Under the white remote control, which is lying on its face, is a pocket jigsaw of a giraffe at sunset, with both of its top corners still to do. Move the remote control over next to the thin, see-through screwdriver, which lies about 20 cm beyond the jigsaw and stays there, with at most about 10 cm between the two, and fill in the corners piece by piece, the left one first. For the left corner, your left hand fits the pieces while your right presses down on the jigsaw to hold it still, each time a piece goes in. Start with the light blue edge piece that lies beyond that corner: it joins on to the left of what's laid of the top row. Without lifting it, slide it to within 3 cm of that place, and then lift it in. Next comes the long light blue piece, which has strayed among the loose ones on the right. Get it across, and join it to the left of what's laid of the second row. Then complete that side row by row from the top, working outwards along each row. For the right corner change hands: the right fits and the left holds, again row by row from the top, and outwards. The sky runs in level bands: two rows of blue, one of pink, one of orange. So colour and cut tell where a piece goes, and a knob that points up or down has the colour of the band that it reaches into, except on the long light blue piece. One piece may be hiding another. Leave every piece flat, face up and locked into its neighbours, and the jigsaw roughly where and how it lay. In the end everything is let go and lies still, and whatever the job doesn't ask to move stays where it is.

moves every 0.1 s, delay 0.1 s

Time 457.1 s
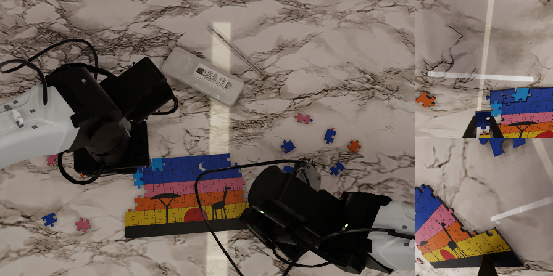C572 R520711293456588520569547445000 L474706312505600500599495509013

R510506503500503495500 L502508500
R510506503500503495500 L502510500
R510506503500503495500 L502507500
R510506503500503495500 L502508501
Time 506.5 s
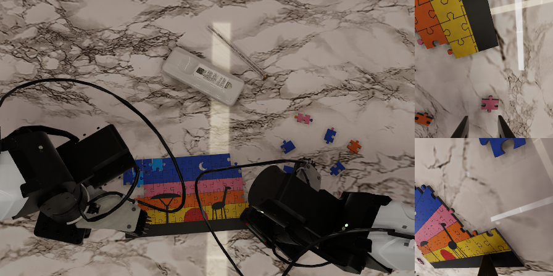C572 R520711293456588520569547445000 L458708292500600500478500402029

R510506503500503495500 L498510492496506501500
R510506503500503495500 L497509492496505501500
R510506503500503495500 L496506492497503500500
R510506503500503495500 L497504492497502500500
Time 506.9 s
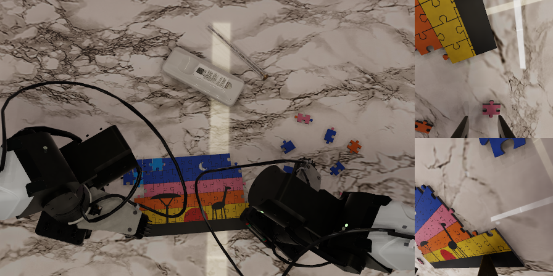C572 R520711293456588520569547445000 L459709292500600499474499403029

R510506503500503495500 L496504491497501500500
R510506503500503495500 L497503492497501500500
R510506503500503495500 L497502493497501500500
R510506503500503495500 L499501495
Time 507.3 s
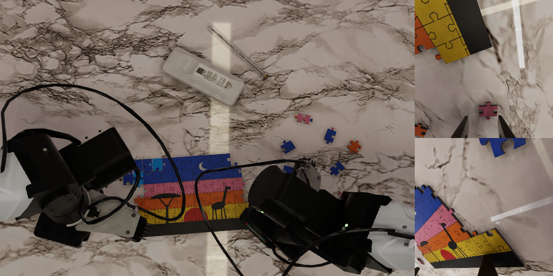C572 R520711293456588520569547445000 L458710291499600497473497404029

R510506503500503495500 L500499497
R510506503500503495500 L500499498
R510506503500503495500
R510506503500503495500
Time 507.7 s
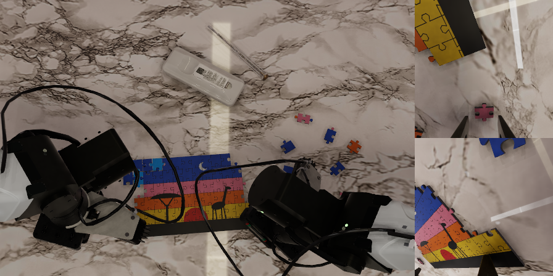C572 R520711293456588520569547445000 L458711290500600496473496404029

R510506503500503495500
R510506503500503495500
R510506503500503495500 L499502499
R510507503500503495500 L499504499
R510506503500503495500 L499506499
R510506503500503495500 L501506501
R510506503500503495500 L503506502
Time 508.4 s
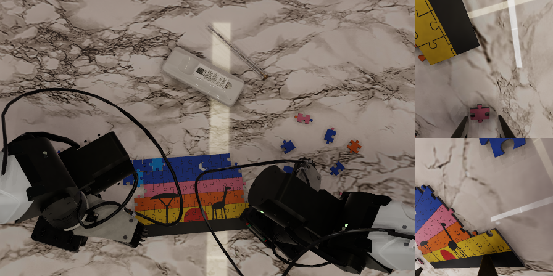C572 R520711293456588520569547445000 L457712289499600495473495404029

R510506503500503495500 L503505503
R510506503500503495500 L503505503
R510506503500503495500 L502504502
R510507503500503495500 L502504502
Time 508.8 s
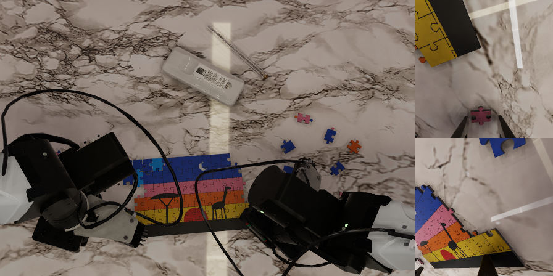C572 R520711293456588520569547445000 L457712290500600496473496404029

R510506503500503495500 L501504501
R510506503500503495500 L501504501
R510506503500503495500 L501504501
R510507503500503495500 L500504501
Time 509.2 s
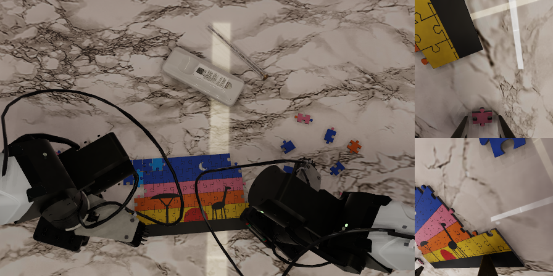C572 R520711293456588520569547445000 L458712290500600496473496404029

R510506503500503495500 L500502501
R510506503500503495500
R510506503500503495500
R510506503500503495500
R510506503500503495500
R510506503500503495500
R510506503500503495500 L500500500500500501495
R510506503500503495500 L500499500500500501495
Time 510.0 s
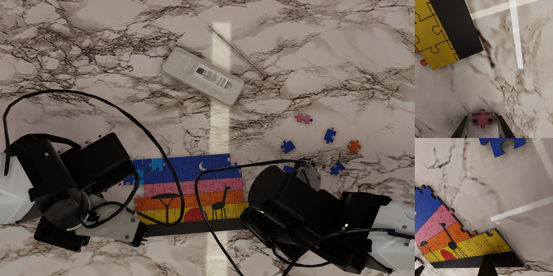C572 R520711293456588520569547445000 L458713290500600496473496404028

R510506503500503495500 L500499500500500501495
R510506503500503495500 L499499499500500501495
R510507503500503495500 L499496499500500501495
R510506503500503495500 L499493499499500501495
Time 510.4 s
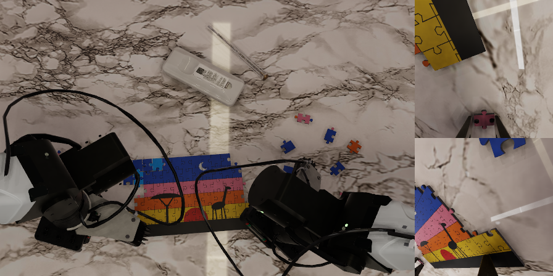C572 R520711293456588520569547445000 L458713290500600497472497404020

R510506503500503495500 L499493499499500501495
R510506503500503495500 L499493500499500501495
R510506503500503495500 L500494501500500500495
R510506503500503495500 L501493501500500500495
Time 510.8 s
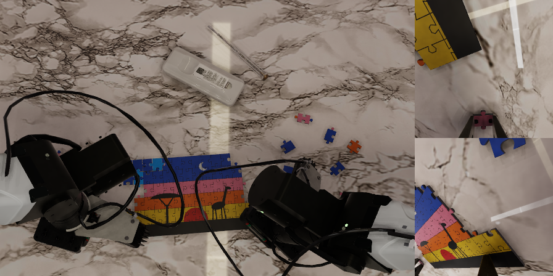C572 R520711293456588520569547445000 L458713290499600496472496404018

R510507503500503495500 L501482501500500500495
R510506503500503495500 L501471501500500500508
R510506503500503495500 L512464508501497499500
R510506503500503495500 L524459515502494498500
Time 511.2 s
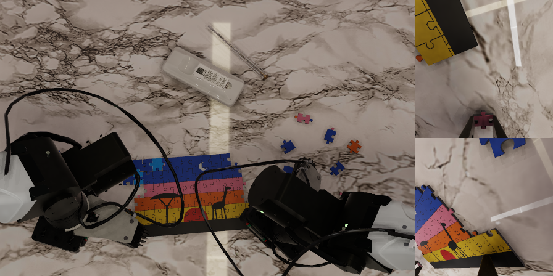C572 R520711293456588520569547445000 L458709290497600495472494404018

R510506503500503495500 L534467522503491497500
R510506503500503495500 L537479524502489499500
R510506503500503495500 L535493522500488501500
R510506503500503495500 L525497516500490502500
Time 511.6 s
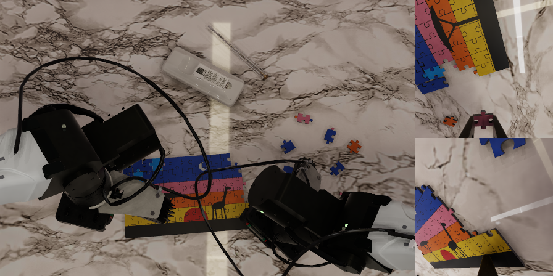C572 R520711293456588520569547445000 L470702297501600497479498402018

R510506503500503495500 L525494517501488501500
R510506503500503495500 L523492516502486500500
R510506503500503495500 L520492515502488500500
R510506503500503495500 L512501511502487500500
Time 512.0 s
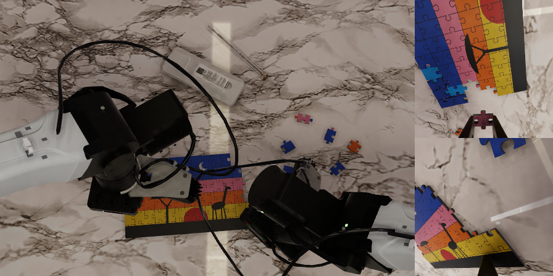C572 R520711293456588520569547445000 L478702302501600497489498401018

R510506503500503495500 L504507506502487501500
R510506503500503495500 L502510505503487500500
R510506503500503495500 L502511506504488500500
R510506503500503495500 L501512506504490500500
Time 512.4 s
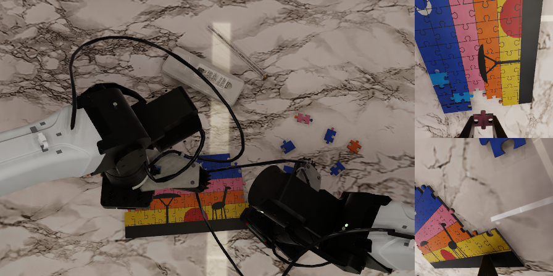C572 R520711293456588520569547445000 L479704302501600497499497400018

R510506503500503495500 L500513506503492500500
R510506503500503495500 L500513505503493500500
R510506503500503495500 L500509505503494500500
R510506503500503495500 L500509506503496500500
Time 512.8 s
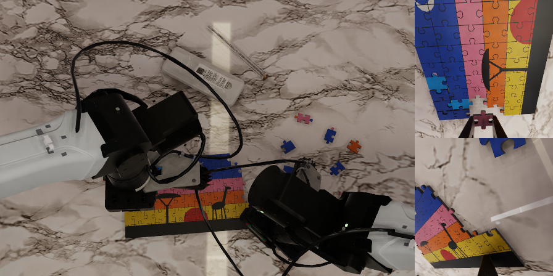C572 R520711293456588520569547445000 L479708302501600497505497400018

R510506503500503495500 L500509506503497500500
R510506503500503495500 L499508506503498500500
R510506503500503495500 L498507505503498500500
R510507503500503495500 L498504505503498500500
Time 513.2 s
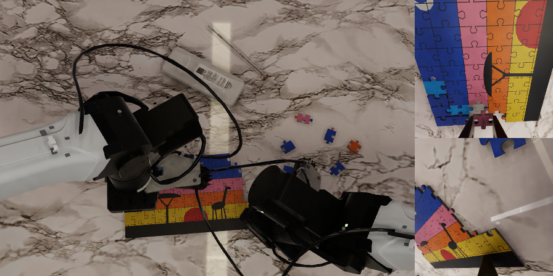C572 R520711293456588520569547445000 L479709302501600498506498400018

R510506503500503495500 L498502506503498500500
R510506503500503495500 L499501506503498500500
R510506503500503495500 L498501505503498500500
R510506503500503495500 L498501505503498501500
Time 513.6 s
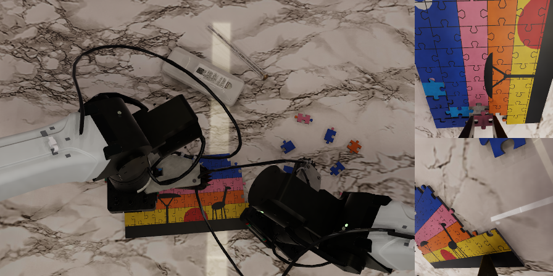C572 R520711293456588520569547445000 L479710302501600498506498400018

R510506503500503495500 L498500504
R510506503500503495500 L499499503
R510506503500503495500 L500499502
R510506503500503495500
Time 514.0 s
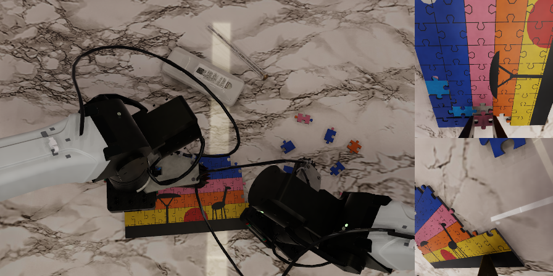C572 R520711293456588520569547445000 L478710303500600500508500400018

R510506503500503495500
R510506503500503495500
R510506503500503495500
R510506503500503495500 L501501500
R510506503500503495500 L502502499
R510506503500503495500 L502504500
R510506503500503495500 L501505499
R510506503500503495500 L501506499
R510507503500503495500 L500506498
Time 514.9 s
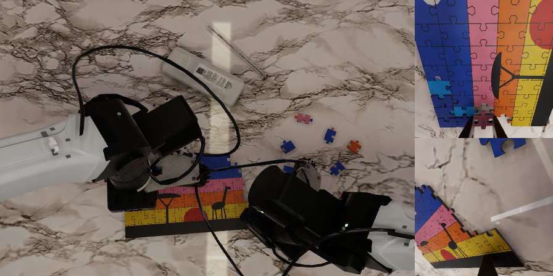C572 R520711293456588520569547445000 L479710304501600501508501400018

R510506503500503495500 L499506498
R510506503500503495500 L499507497
R510506503500503495500 L498507497
R510506503500503495500 L498506497
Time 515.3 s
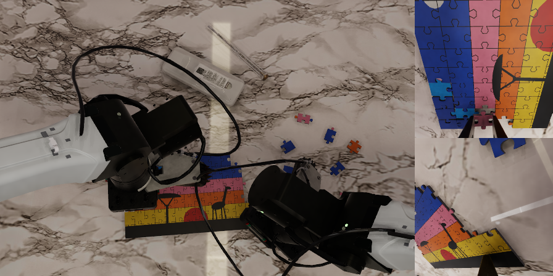C572 R520711293456588520569547445000 L479711304501600501508501400018

R510506503500503495500 L498505497
R510506503500503495500 L500503498
R510506503500503495500
R510506503500503495500
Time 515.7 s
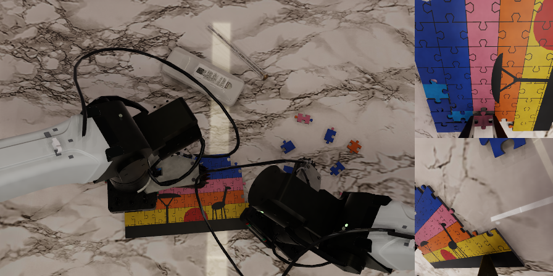C572 R520711293456588520569547445000 L478712303500600501508501400018

R510506503500503495500
R510506503500503495500
R510506503500503495500
R510506503500503495500
R510506503500503495500
R510507503500503495500
R510506503500503495500
R510506503500503495500
R510506503500503495500 L501502500
R510506503500503495500 L501502500
R510506503500503495500 L501502500
R510506503500503495500 L501502500
R510506503500503495500 L501502500
R510506503500503495500
R510506503500503495500 L501501500
R510506503500503495500
R510506503500503495500
R510506503500503495500
R510506503500502495500
R510506503500503495500
R510507503500503495500
R510506503500503495500
R510506503500503495500
R510506503500503495500
R510506503500503495500
R510506503500503495500
R510506503500503495500 L502501500
R510506503500503495500 L503501500
R510506503500503495500 L503501500
R510506503500503495500 L504501499
R510506503500503495500 L504501499
R510506503500503495500 L504501500
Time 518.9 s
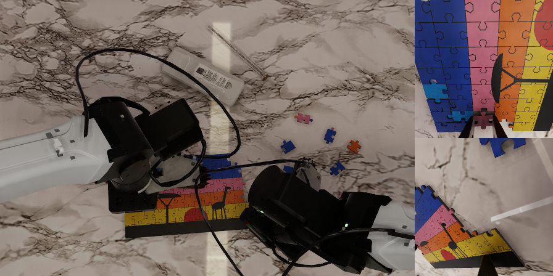C572 R520711293456588520569547445000 L478712303499600501508501400018

R510506503500503495500 L504501500
R510506503500503495500 L503501500
R510506503500503495500 L504501499
R510507503500503495500 L504501499
R510507503500503495500 L504501500
R510506503500503495500 L504501500
R510506503500503495500 L504501499
R510506503500502495500 L504501500
R510506503500503495500 L504501500
R510506503500503495500 L504501499
R510506503500503495500 L504501500
R510506503500503495500 L504501500
R510506503500503495500 L504501500
R510506503500503495500 L504501499
R510506503500503495500 L504501500
R510507503500502495500 L503500500
R510506503500503495500 L503499500
R510506503500503495500 L503499500
R510506503500503495500 L504500499
R510506503500502495500 L504499499
R510506503500503495500 L504499500
R510506503500503495500 L504499500
R510506503500502495500 L504499500
R510506503500503495500 L504499499
R510506503500503495500 L504499499
R510506503500503495500 L504499500
R510506503500503495500 L504499500
R510506503500503495500 L504499499
R510506503500503495500 L504499500
R510506503500503495500 L504499500
R510506503500503495500 L504499500
R510506503500503495500 L504499499
R510507503500503495500 L504499499
R510506503500503495500 L504499500
R510506503500502495500 L504499500
R510506503500502495500 L504499500
R510507503500503495500 L501499500
R510506503500503495500 L498499500
R510506503500503495500 L498498500
R510507503500502495500 L499496500
R510506503500503495500 L499496500
R510506503500503495500 L499496500
R510506503500503495500 L499485500
R510506503500503495500 L499474500
R510506503500503495500 L499466499
R510506503500503495500 L501457499500499497500
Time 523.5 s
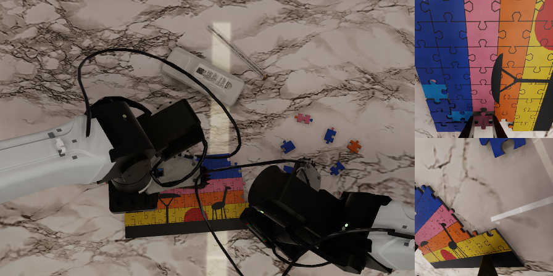C572 R520711293456588520569547445000 L478711303497600500508500400018

R510506503500502495500 L502467500501499497500
R510506503500502495500 L502478500501498496500
R510506503500503495500 L502486500501498496500
R510506503500503495500 L501490501501498496500
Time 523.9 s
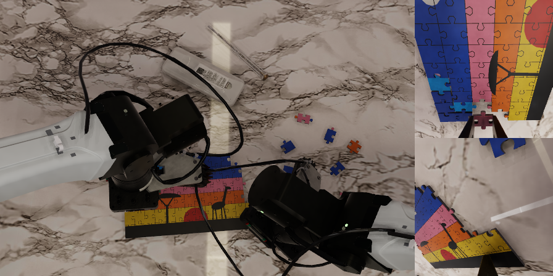C572 R520711293456588520569547445000 L479709303497600499508500400018

R510506503500502495500 L501493502501498496500
R510506503500502495500 L500496503502499497500
R510506503500503495500 L499499502501499497500
R510506503500503495500 L499497502
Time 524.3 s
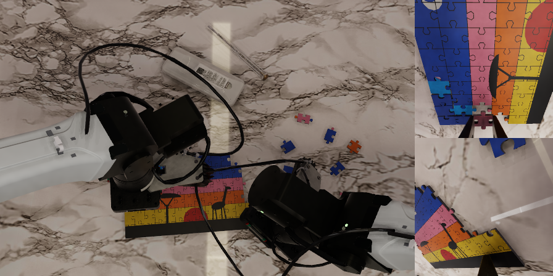C572 R520711293456588520569547445000 L479710303499600500509500400018

R510506503500503495500 L498499502
R510507503500503495500 L498500503
R510506503500503495500 L497500503
R510506503500502495500 L497498502
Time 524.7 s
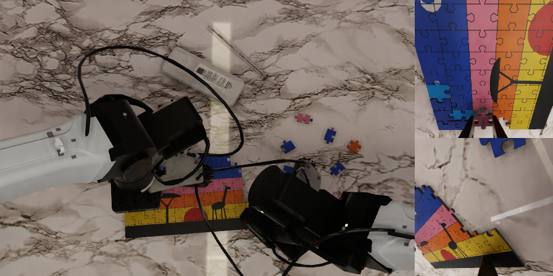C572 R520711293456588520569547445000 L480711303500600500509500400018

R510507503500503495500 L497497502
R510506503500503495500 L496496502
R510506503500503495500 L496496502
R510506503500503495500 L495496501
R510506503500502495500 L496496501
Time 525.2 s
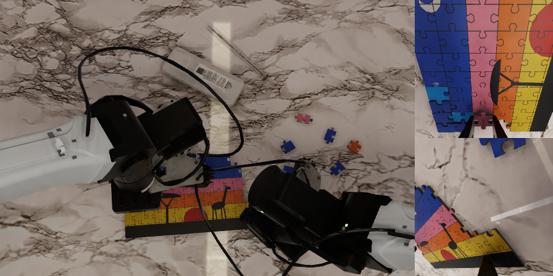C572 R520711293456588520569547445000 L480711303500600500509500400018

R510506503500502495500 L498495501
R510506503500503495500 L500494502
R510506503500503495500 L500493502
R510506503500502495500 L500493502
R510506503500502495500 L500494503
R510506503500503495500 L500494502
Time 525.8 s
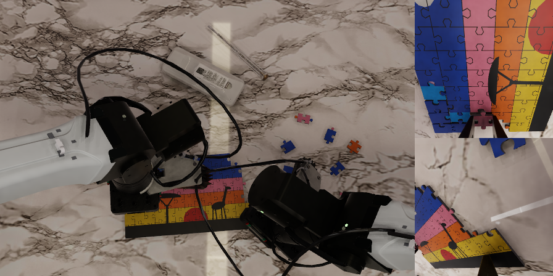C572 R520711293456588520569547445000 L479711303500600500509500400018

R510506503500503495500 L500496501
R510506503500503495500
R510506503500502495500
R510507503500502495500
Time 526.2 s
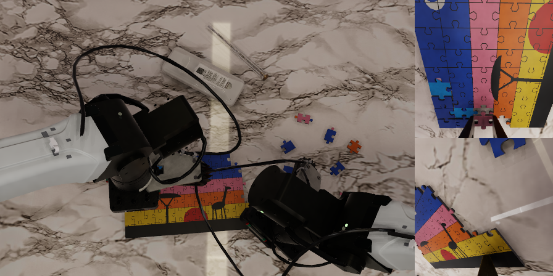C572 R520711293456588520569547445000 L479710303501600500510500400018

R510506503500503495500
R510507503500503495500 L499502500
R510506503500503495500 L499503501
R510506503500503495500 L499504501
R510506503500502495500 L499506501
R510506503500502495500 L499507501
R510506503500503495500 L499508501
R510507503500503495500 L500508501
R510506503500502495500 L500508501
R510506503500503495500 L501507501
R510506503500502495500 L500507501
R510506503500502495500 L500507501
R510506503500503495500 L501507501
R510506503500503495500 L500507501
R510506503500503495500 L500506501
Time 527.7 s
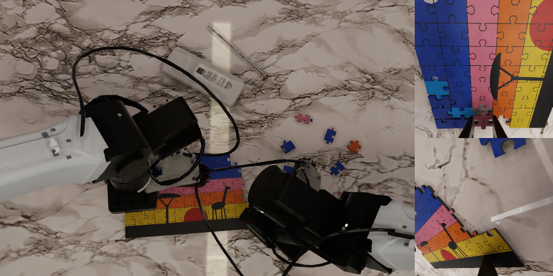C572 R520711293456588520569547445000 L479711303501600500510500400018

R510506503500502495500 L500505500
R510506503500502495500 L499504500
R510506503500502495500 L499504500
R510506503500503495500 L499504499
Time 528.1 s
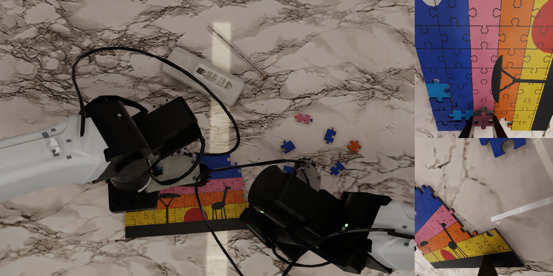C572 R520711293456588520569547445000 L479711303501600500509500400018

R510506503500503495500 L499502500
R510506503500502495500 L500501500
R510506503500502495500
R510506503500503495500
R510506503500503495500 L501500499
R510506503500502495500 L503500499
R510506503500502495500 L503500499
R510506503500503495500 L504500499
R510506503500503495500 L504500499
R510507503500503495500 L505500499
R510506503500502495500 L505500499
R510506503500502495500 L505500499
R510506503500503495500 L504500500
R510507503499503495500 L504500500
R510506503500502495500 L504500500
R510506503500503495500 L504500500
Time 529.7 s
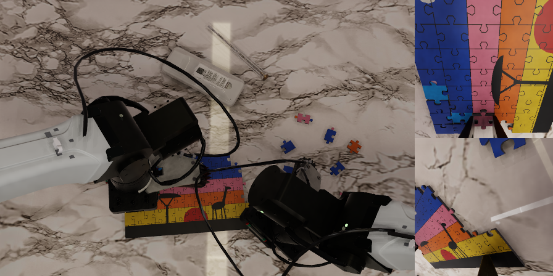C572 R520711293456588520569547445000 L479712303500600500509500400018

R510506503500503495500 L503500501
R510506503500503495500
R510506503500503495500
R510506503500502495500
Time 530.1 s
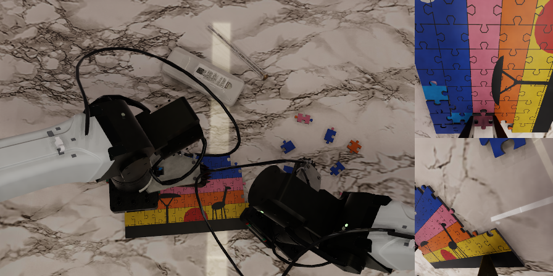C572 R520711293456588520569547445000 L479712303499600500510500400018

R510506503500503495500
R510506503500502495500
R510506503500503495500
R510506503500503495500
R510506503500502495500
R510506503500502495500
R510506503500503495500
R510506503500503495500 L501500500
R510506503500503495500 L500501500
R510506503500502495500
R510506503500502495500
R510506503500503495500
R510506503500503495500
R510506503500503495500
R510506503500502495500
R510506503500502495500
R510506503500502495500
R510506503500503495500
R510506503500503495500
R510506503500502495500
R510506503500502495500
R510506503500502495500
R510506503500503495500
R510506503499503495500
R510506503500503495500 L498500500
R510506503500502495500
R510506503500502495500 L498497500500500500514
R510506503500502495500 L498494500500500500509
R510506503500503495500 L498495499500500501506
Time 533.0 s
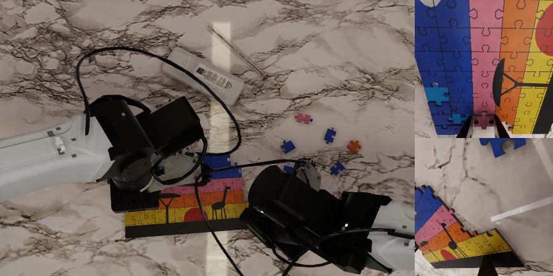C572 R520711293456588520569547445000 L480712303501600500510500400029

R510506503500503495500 L496495500
R510506503500502495500 L496484500
R510506503500502495500 L496473500
R510506503500502495500 L496464499
R510506503499503495500 L496455499
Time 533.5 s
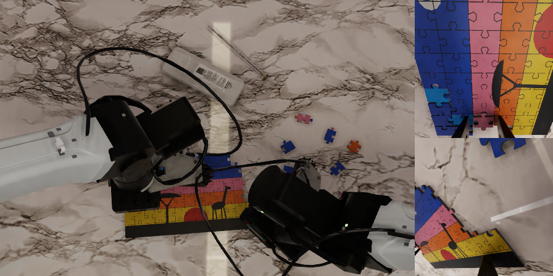C572 R520711293456588520569547445000 L481711304501600501510501400028

R510506503499503495500 L493457498
R510506503500502495500 L489461495
R510506503500502495500 L488471495
R510506503500502495500 L489478495
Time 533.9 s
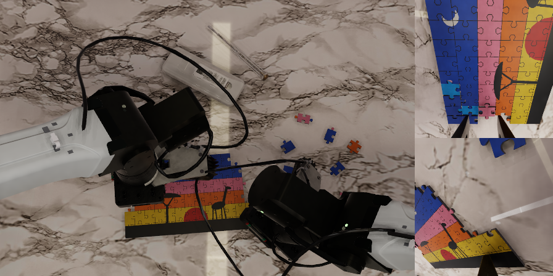C572 R520711293456588520569547445000 L481706305502600501510501400028

R510507503499503495500 L491482496
R510506503500503495500 L491485497
R510506503500502495500 L491488497
R510506503500502495500 L492491497
R510506503500502495500 L491491496
R510506503499503495500 L490491496
R510506503499503495500 L488491495499500503500
